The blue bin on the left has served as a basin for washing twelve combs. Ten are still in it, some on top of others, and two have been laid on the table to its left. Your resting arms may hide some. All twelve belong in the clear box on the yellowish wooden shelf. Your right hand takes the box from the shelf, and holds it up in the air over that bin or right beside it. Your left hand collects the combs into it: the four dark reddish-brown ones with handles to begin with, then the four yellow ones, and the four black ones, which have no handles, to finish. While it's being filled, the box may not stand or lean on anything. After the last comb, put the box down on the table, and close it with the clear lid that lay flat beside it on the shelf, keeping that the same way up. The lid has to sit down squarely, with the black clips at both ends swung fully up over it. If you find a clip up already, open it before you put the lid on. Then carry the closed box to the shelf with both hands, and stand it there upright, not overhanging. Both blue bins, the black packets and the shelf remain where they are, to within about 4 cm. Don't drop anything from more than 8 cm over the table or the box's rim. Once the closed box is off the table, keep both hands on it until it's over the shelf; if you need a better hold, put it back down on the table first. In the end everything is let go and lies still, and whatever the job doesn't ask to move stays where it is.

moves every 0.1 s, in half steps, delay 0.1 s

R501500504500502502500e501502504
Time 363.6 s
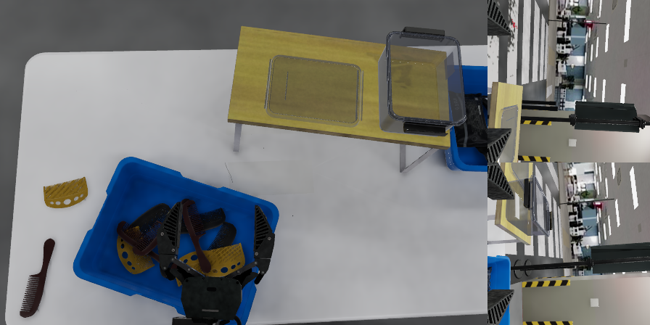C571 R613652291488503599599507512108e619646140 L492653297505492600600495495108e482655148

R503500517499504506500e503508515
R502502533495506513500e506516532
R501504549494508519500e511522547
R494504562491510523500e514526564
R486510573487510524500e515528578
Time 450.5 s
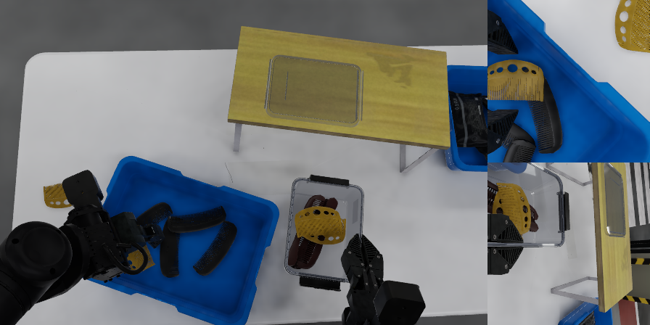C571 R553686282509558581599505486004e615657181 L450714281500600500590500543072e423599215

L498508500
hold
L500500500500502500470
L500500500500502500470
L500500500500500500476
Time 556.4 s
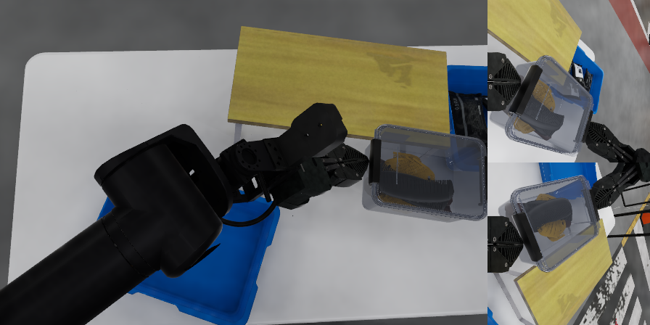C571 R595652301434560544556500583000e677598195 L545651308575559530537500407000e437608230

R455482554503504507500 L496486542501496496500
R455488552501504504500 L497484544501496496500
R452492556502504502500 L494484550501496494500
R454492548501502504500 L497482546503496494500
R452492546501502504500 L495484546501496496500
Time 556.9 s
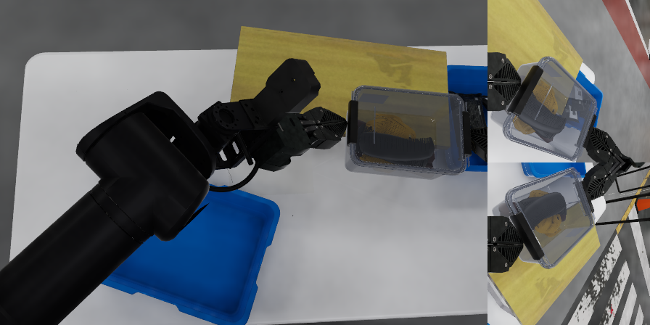C571 R588650317436559550561499579000e668610208 L538651322572559536545500410000e440607233

R453496554499504504500 L496482552501496496500
R452496546499502504500 L497482548503496496500e525506517
R454496548499502504500 L497482548503496496500e525508517
R453496554500504502500 L496486552501494494500
R454496546 L495488546499496496500
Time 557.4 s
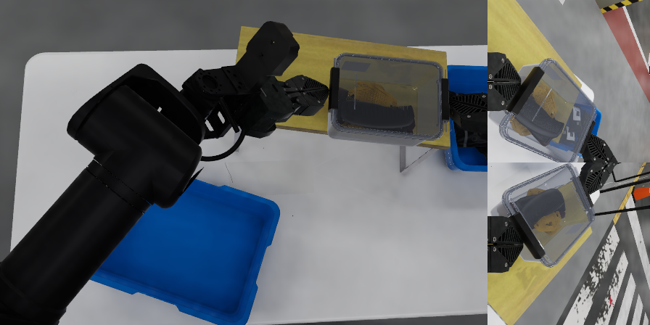C571 R582650331439558554566499575000e658615219 L532650336569559542551501414000e444607237

R454494546500502502500 L497484548501496496500
R453498554500504502500 L495482556503494496500
R452496548499502504500 L495488548503496496500
R452504546499502504500 L495494548501496496500
R453512554500504502500 L496502554501496496500
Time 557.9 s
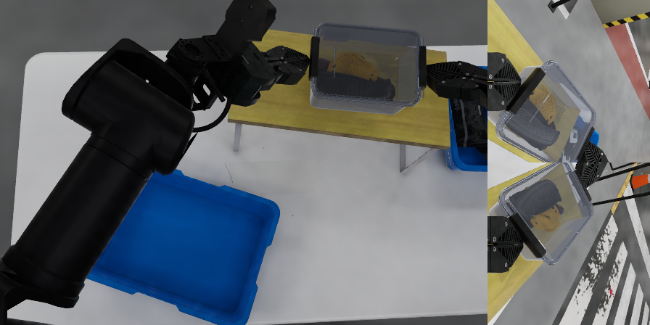C571 R575650346443558558571500570000e647616230 L525651351566559547558500418000e451607242

R459508533 L503498535
R470518506 L512510511
R480532496 L523524498
R479540492 L524530494
R480532490 L522522492
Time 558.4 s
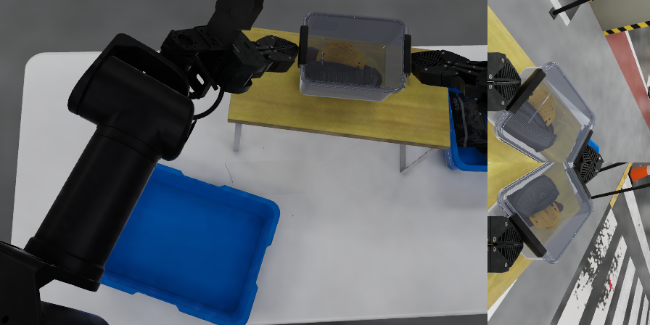C571 R573656351444558559573499569000e641617234 L522657356565559549560500420000e457608244

R479520492 L522510494
R479520492 L524510494
R479512492 L524504494
R480508490 L522500492
R488506489 L514498492
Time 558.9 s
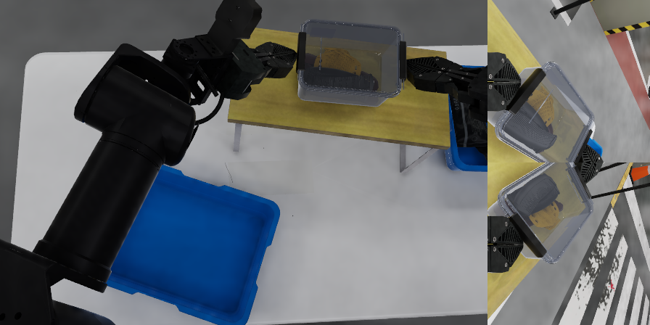C571 R573659352444558560573499568000e641619233 L522659356565558549560500420000e458609244

R494506489 L505498493
R506504489 L495496495
R518500489 L484494499
R537490489 L468486498
R550482485 L454476497
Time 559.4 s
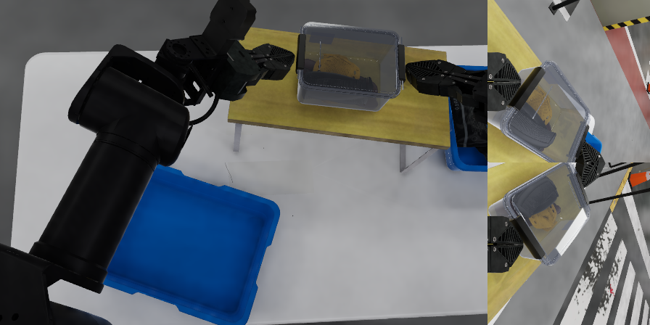C571 R574658350442557558571501570000e643618232 L520659355567558547558499418000e456609244

R550454475500502498515 L458446484502498500515
R541432465500502498515 L469422472502498500515
R532410463502500498540 L482398466502502498540
R525402464502500498540 L490392467502502498540e459474478
R516434481502500500540 L497430483502502500540e480490488
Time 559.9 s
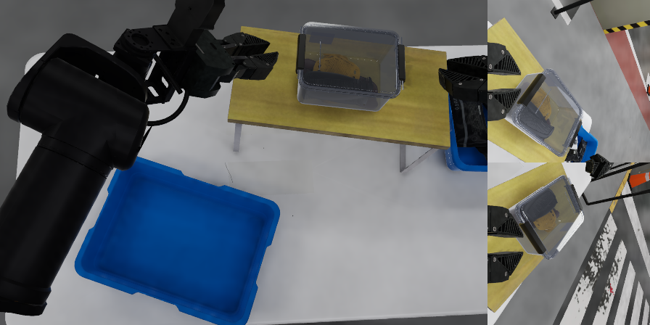C571 R582644342442558558571501570027e652614228 L511644349566558547559499419026e445604239

R509474496502500500525 L505468495502502498525
R506504499498502498513 L505500497500500500514
R506506499 L504500499500500500505
hold
hold
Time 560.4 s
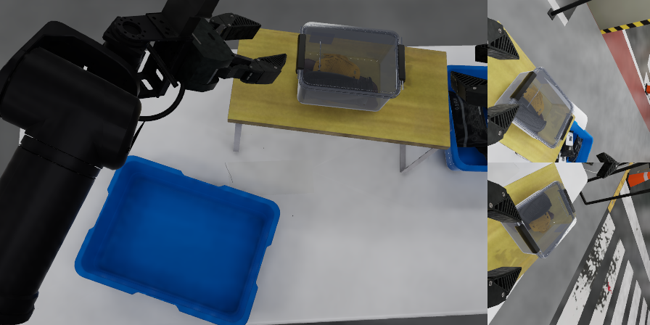C571 R584638340443557558571500570060e654611227 L511638348566558548559500419059e443603237

hold
hold
hold
hold
hold
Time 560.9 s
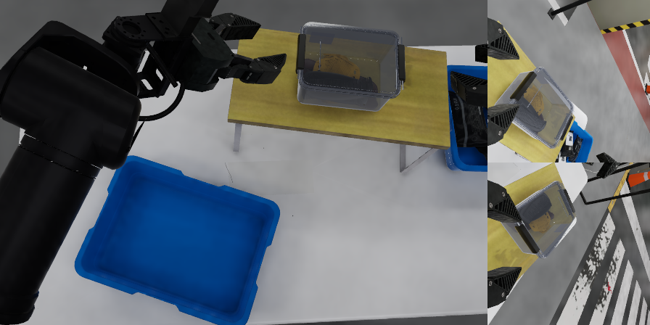C571 R584638340443558558571500570060e654611227 L511638348566558548559500419059e443603237

hold
hold
hold
hold
hold
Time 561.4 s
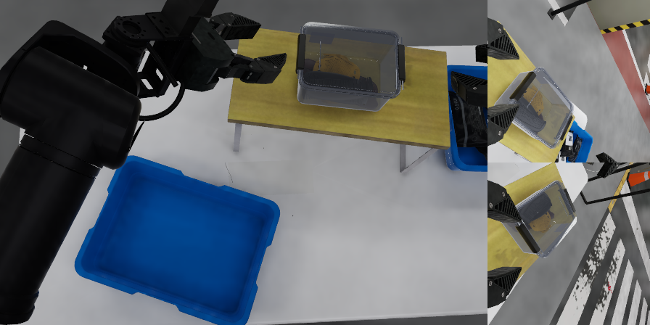C571 R584638340443558558572500570060e654611227 L511638348566558548559500419059e443603237

hold
hold
hold
hold
hold
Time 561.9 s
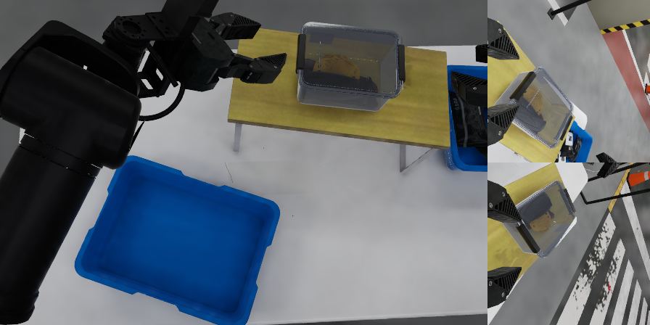C571 R584638340443558558572500570060e654611227 L511638348566558548559500419059e443603237

done
